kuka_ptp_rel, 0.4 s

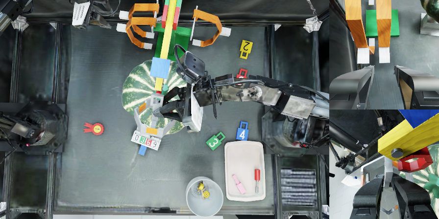R joints -16 -10 16 53 30 -19, 45 17 336, -16 90 -40, 79 -13 -60, 8. L joints 64 11 0 -33 72 82, 345 178 192, -11 -52 -84, -98 20 1, 32. Camera 0 -2 853, 9 0 -100, 1 -100 0

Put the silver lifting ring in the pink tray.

R: PTP_REL {A1 4.86, A2 -1.41, A3 -0.47, A4 -7.40, A5 -1.05, A6 6.76}
R: GRIP(0.0)
L: PTP_REL {A1 2.99, A2 -7.68, A3 10.36, A4 -4.62, A5 2.91, A6 16.20}
L: GRIP(43.9)
